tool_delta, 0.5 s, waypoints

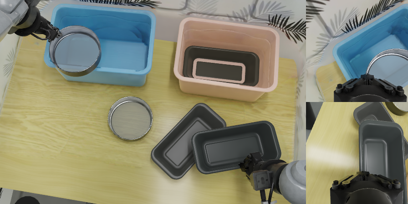R 258 1108 148, -21 95 24, -17 -28 95, 2. L -272 990 514, 21 94 26, 78 0 -63, 3. Camera 1226, 0 96 30, 100 0 0

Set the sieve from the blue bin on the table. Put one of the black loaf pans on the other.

R552538522508512458498 L357510471500499500497
